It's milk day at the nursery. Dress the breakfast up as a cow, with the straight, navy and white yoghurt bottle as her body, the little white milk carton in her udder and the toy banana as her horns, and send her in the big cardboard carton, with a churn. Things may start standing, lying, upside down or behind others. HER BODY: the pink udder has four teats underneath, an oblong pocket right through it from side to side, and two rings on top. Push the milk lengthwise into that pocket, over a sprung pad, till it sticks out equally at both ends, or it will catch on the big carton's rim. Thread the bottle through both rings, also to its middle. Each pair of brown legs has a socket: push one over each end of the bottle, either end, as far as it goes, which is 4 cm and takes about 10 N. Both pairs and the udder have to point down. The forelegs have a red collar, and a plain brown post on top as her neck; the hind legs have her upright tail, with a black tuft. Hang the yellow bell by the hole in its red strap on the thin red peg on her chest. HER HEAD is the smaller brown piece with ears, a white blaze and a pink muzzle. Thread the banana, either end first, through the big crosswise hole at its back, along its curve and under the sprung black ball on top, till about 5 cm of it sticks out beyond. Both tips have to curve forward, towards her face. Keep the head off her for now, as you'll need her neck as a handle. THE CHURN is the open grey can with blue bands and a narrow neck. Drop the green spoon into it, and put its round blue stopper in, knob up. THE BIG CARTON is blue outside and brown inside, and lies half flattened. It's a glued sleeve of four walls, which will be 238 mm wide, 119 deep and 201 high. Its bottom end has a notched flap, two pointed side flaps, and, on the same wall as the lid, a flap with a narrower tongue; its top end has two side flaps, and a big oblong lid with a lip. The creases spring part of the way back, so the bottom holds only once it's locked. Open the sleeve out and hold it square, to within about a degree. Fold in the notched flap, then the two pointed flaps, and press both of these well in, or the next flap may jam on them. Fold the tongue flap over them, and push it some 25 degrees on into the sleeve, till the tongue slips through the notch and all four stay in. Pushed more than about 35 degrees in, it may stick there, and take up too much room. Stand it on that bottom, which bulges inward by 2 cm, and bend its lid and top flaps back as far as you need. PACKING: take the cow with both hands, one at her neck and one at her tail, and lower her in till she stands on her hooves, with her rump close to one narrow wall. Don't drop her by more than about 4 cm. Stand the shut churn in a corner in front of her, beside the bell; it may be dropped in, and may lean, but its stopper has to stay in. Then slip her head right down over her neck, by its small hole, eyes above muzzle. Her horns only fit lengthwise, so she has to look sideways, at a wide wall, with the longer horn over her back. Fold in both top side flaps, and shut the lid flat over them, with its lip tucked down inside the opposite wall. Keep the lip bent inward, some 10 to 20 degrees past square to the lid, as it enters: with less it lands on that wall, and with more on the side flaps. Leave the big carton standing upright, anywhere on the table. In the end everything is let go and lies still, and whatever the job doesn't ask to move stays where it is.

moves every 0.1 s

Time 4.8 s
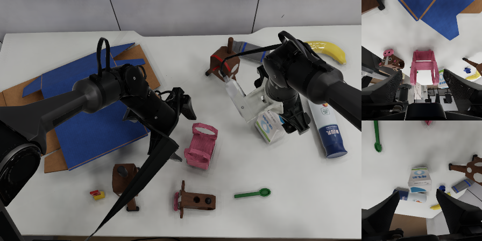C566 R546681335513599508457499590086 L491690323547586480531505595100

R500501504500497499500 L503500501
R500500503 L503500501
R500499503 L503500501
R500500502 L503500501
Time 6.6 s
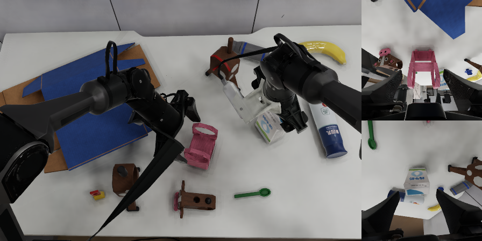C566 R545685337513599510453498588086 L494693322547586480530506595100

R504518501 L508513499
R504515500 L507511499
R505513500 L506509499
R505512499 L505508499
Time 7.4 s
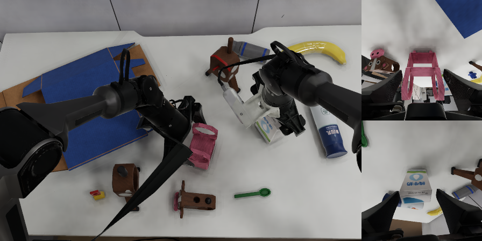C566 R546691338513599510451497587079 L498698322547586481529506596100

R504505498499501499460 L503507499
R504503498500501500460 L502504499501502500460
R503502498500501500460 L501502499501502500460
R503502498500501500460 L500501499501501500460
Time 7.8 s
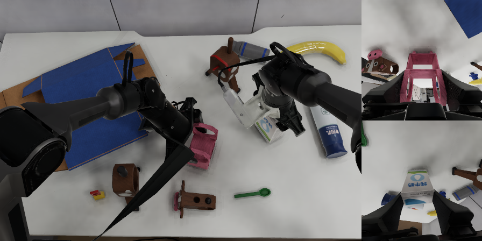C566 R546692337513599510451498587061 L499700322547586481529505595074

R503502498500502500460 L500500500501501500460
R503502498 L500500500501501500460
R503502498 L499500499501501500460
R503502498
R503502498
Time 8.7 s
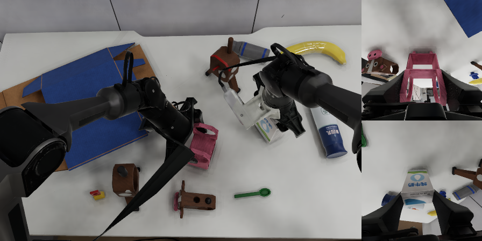C566 R546692337513599510452497587061 L499700322547586481530505595074

R502502499
R502502499
R502502499
R502502499
R502502499
R502502499
R502501499
R502501499
R502501499
R501498500
R500494500
R500494500
R500494501
R500493501
R500493501
R500492501
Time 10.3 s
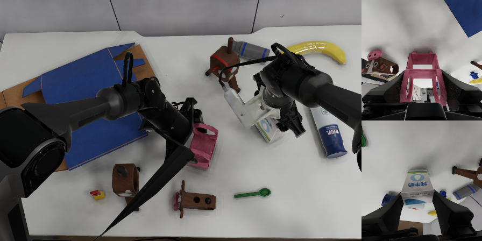C566 R546692337513599510452497588061 L499700321548586481530504595074

R499492500
R499481500
R500470499
R495467497501505504490
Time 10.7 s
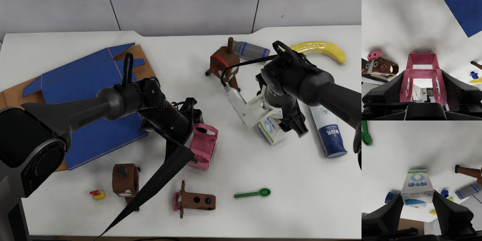C566 R548691336515599508453500588061 L499700321548586481530504595074

R488466496504510508490
R481472496504515513490
R479477496504518515490
R478483498502518517490
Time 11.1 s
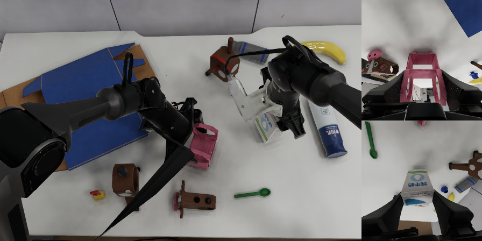C566 R545685334507599508468495595061 L499700321548586481530504595074

R478486500502518519490
R478488505502517520490
R478488509502517520490
R478488511502517520490
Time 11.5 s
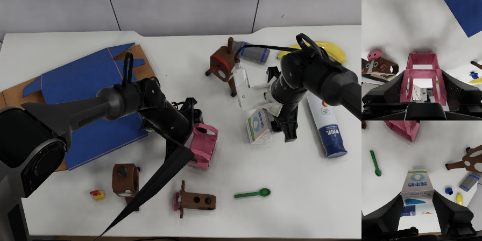C566 R542686334491599506489494599061 L499700321548586481530504595074

R477489511502516520490
R477490510502516520490
R476490510502516519490
R475491509502516518490
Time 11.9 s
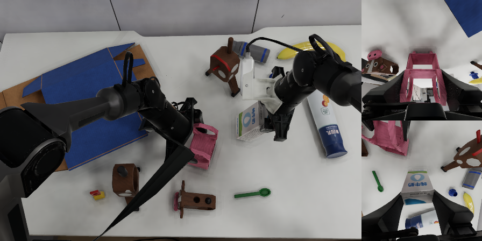C566 R538687335477597507508495600061 L499700321548586481530504595074

R474492508502516517490
R473493505502516515490
R473494504501516514490
R477498505502511510490
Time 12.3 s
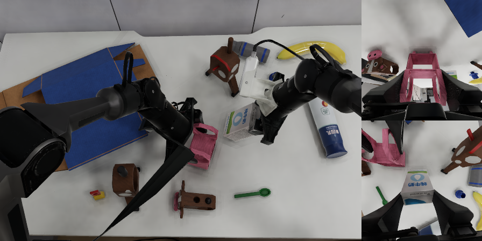C566 R532689334466593511528500596061 L499700321548586481530504595074

R481501507503507508490
R485504507504503505490
R487506507504501504490
R494503506504500504509
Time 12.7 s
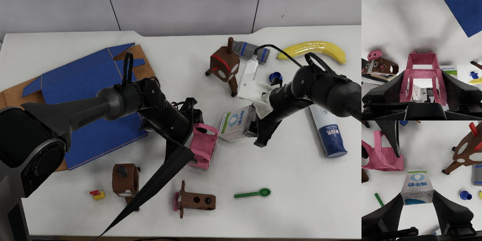C566 R531693334463592513533500594061 L499700321548586481530504595074

R500506503503499503500
R505509500502499502500
R509512499
R511515498
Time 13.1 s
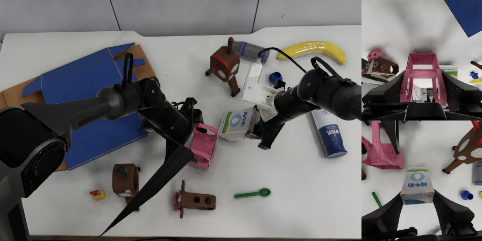C566 R532694334461591514532499595063 L499700321548586481530504595074

R511516498
R510517498
R509517498
R506517498
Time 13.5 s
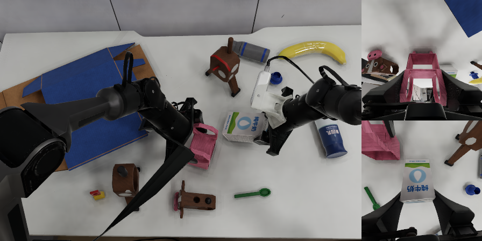C566 R538701332462591514533499594063 L499700321548586481530504595074

R505516498
R503515499
R502513500
R499507501
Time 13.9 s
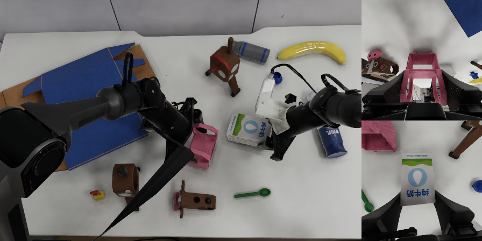C566 R541707331462591514533499594063 L499700321548586481530504595074

R498505502
R497504502
R497504502
R497505502
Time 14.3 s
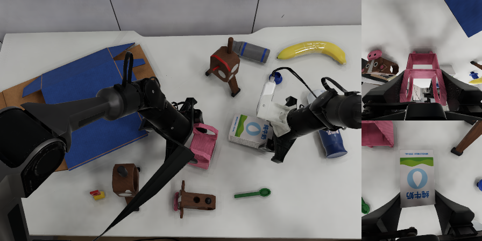C566 R542709331462591514533499594063 L499700321548586481530504595074

R498505502
R498505502
R497503502
R497501502501499501514
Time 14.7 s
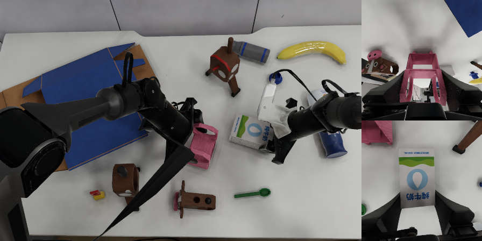C566 R543711330461591515533499594065 L499700321548586481530504595074

R497500502501499500507
R496499502
R495496504
R494496504
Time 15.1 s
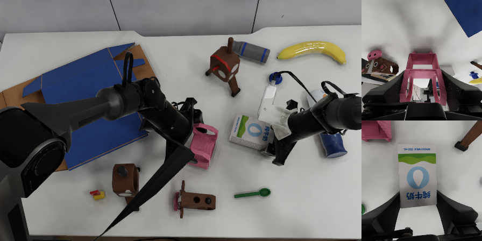C566 R543712330462592514533499594070 L499700321548586481530504595074

R494496504
R494496504
R494495504
R494495504
R494495504
R494495504
R494495504
R494495504
R495496504
R495496504
R496496504
R496496504
R497496504
R497496504
R497496504
R497496504
R497496504
R497496504
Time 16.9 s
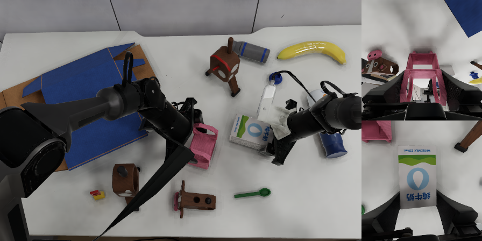C566 R543712330462591514533499594070 L499700321548586481530504595074

R497497503
R498498502
R499498501
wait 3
R501498499
R503498498
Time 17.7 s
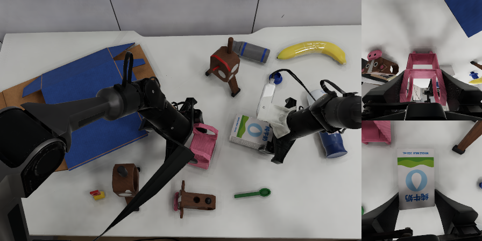C566 R542711331462591515533498595070 L499700321548586481530504595074

R504499497
R505500495
R505500494498501501460
R503501494498501501460
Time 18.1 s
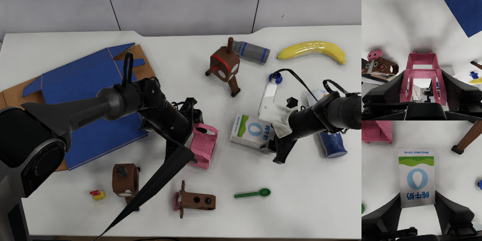C566 R543711331461591516532497595062 L499700321548586481530504595074

R502501496499501501460
R502501496499500501460
R502501496499500500460
R502492496
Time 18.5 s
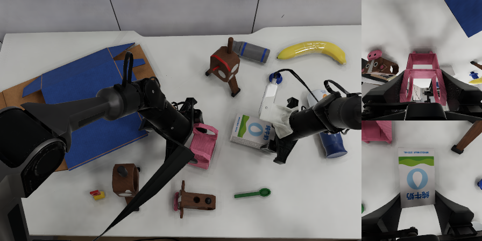C566 R543711331461591516532497595062 L499700321548586481530504595074

R502483496
R501476490497502499490
R500473484495502498490
R498479471494502494490
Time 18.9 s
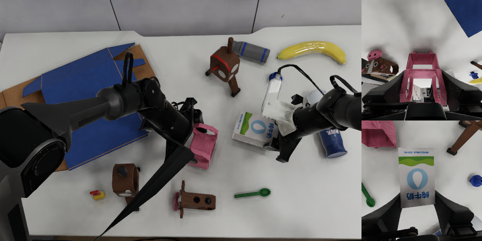C566 R544704329464592515534498594062 L499700321548586481530504595074

R495486459494501491490
R495492459494500490490
R495496463496499490490
R495497471499499491490
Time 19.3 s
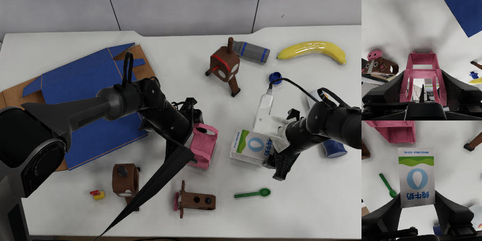C566 R542701316473596508533501594062 L499700321548586481530504595074

R494498475500499493490
R496499483501500495490
R495500492502500496490
R494501498503500497490
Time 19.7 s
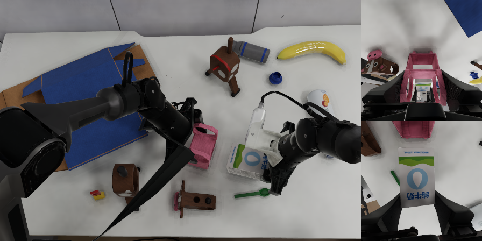C566 R540701309479598506531501595062 L499700321548586481530504595074

R492501503503501499490
R492502505503501500490
R492503506
R492504507
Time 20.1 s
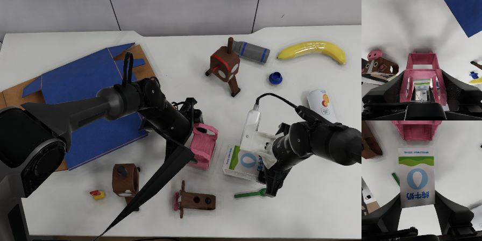C566 R538701308480598506531500595062 L499700321548586481530504595074

R493503508
R492502509503501500490
R491502510503500500490
R493502509503500500490
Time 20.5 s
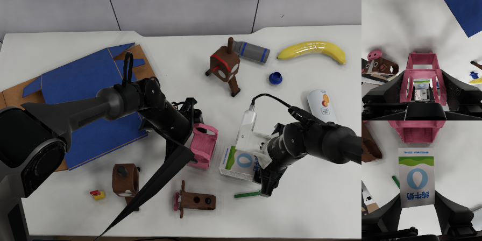C566 R536702308481598506532501595062 L499700321548586481530504595074

R496501509503500500490
R498500508503500500490
R498500507503500500490
R498500507503500501490
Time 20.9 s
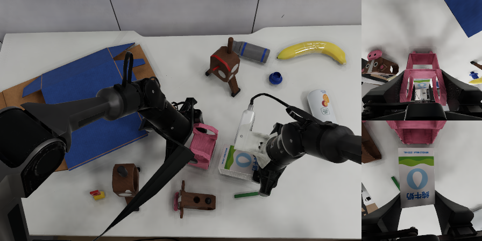C566 R535703309481598506532500595062 L499700321548586481530504595074

R498500507503500501490
R498500507
R498500507
R498500506
R498500506
R498500506
R498500506
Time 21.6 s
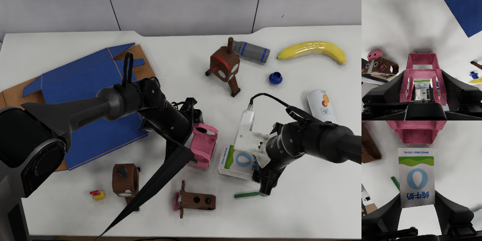C566 R535703309481598507531500595062 L499700321548586481530504595074

R498500506
R499500505
R499500504
R499500502
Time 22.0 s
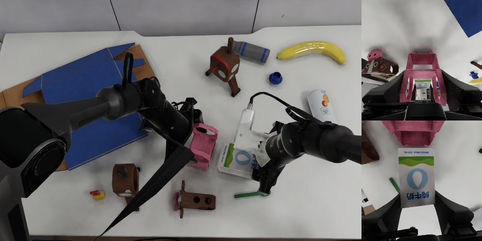C566 R535703310480598508531498595062 L499700321548586481530504595074

R500499502
R500499502
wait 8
R497499500500501499490
R496498500
R495497500
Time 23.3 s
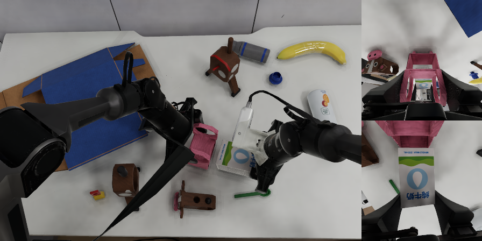C566 R534702311480598509533497594062 L499700321548586481530504595074

R495497499499501498490
R496497498
R496498497498501498490
R499499496
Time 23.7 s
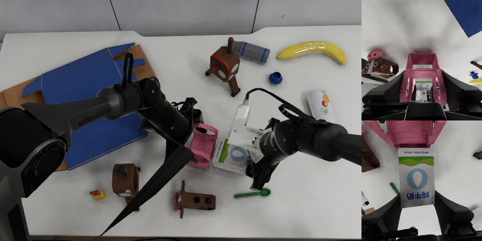C566 R532701312481598510534497594062 L499700321548586481530504595074

R500500496
R502501496
R502501496
R502501496
R502501496
R502501496
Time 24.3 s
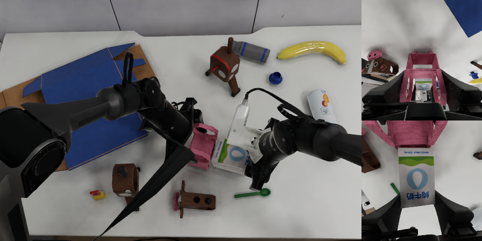C566 R532701312481598510534497594062 L499700321548586481530504595074

R502501496
R502501497
R501501498
hold
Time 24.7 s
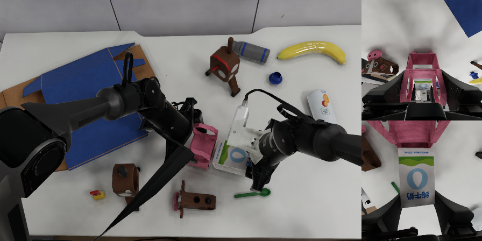C566 R532701311482598509534498594062 L499700321548586481530504595074

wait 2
R499500500
R497500500
R496500501
R495500502
R494500502
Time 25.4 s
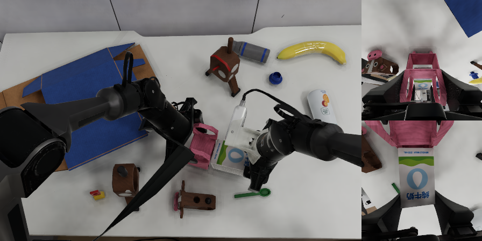C566 R531701311482598509534498594062 L499700321548586481530504595074

R494499503
R494499502
R495499502
R494498503501499501490
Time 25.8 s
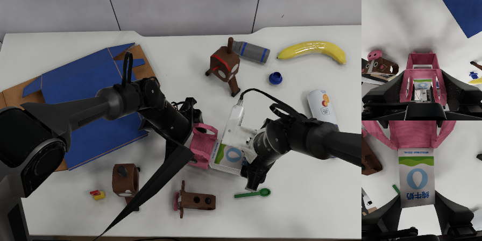C566 R530701311483598508535499594061 L498700322548586481530504595074

R493498504502499502490
R493499504503499504490
R492501505503498505490
R491502505504498507490
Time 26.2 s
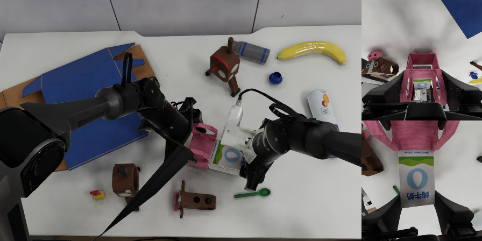C566 R529701311481598508533499594062 L498700322548586481529504595074

R492503506504500507490
R493503505504501507490
R493503505503501507490
R494503504503501507490
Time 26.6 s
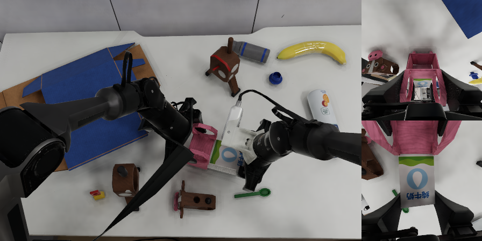C566 R527703312475596510533499595061 L498700321547586481530504595074

R495503504503501507490
R495502505503501506490
R494502505503501505490
R494502504503501504490
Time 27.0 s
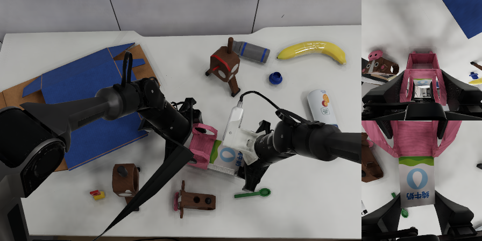C566 R525704313469594512532499595061 L498700321547586481529505595074

R493502504503501504490
R493502504502501505490
R493502504502501505490
R495501503501501503490
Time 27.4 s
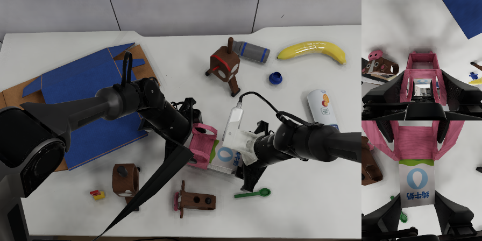C566 R524705313465593514531498595061 L498700321547586481529505595074

R496500502
R497499502
R497499502
R497499502
R497499502
R497499502
R497499502
R497499502
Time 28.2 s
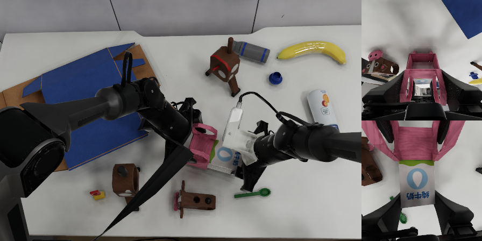C566 R524705313464592514531498595061 L498700321547586481530505595074

R497499502
R497499502
R498499502
R498499502
R494499503
R491499505
R488499506
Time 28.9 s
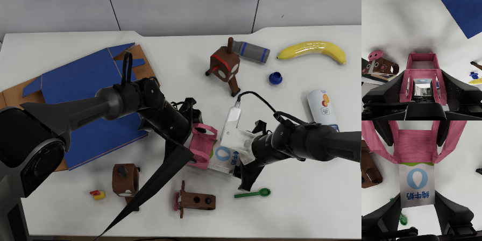C566 R522705314464592514532498595061 L498700321547586481530504595074

R487499506
R487499505
R488499505
R488499505
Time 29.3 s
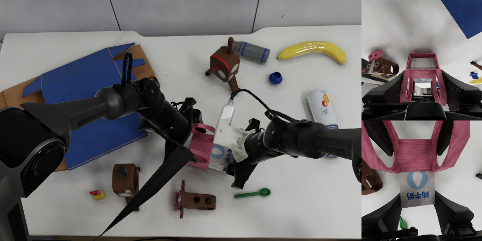C566 R518705315464592514532498595061 L498700321547586481530504595074

R488499505
R488499505
R489499505
R493498504
